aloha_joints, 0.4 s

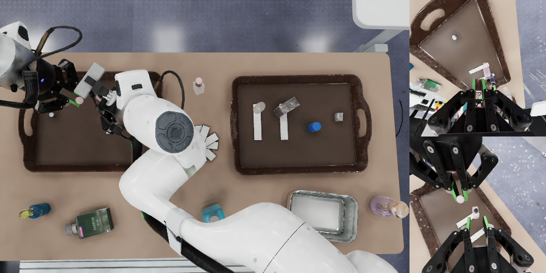R joints 36 49 13 -69 3 155 -20, 630 235 111, 34 58 -74, 86 -51 -1, 38. L joints 42 31 -56 -93 9 109 -73, 631 314 135, -13 -24 -96, 87 -49 1, 18. Camera 465 13 854, 10 -3 -99, 0 -100 3
[0.741, 0.547, -0.973, -1.632, 0.160, 1.894, -1.277, 0.20, 0.632, 0.855, 0.221, -1.204, 0.048, 2.704, -0.341, 0.43]

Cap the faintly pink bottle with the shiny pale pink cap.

[0.706, 0.679, -0.971, -1.470, 0.073, 1.764, -1.244, 0.00, 0.638, 0.900, 0.223, -1.154, 0.045, 2.698, -0.350, 0.43]
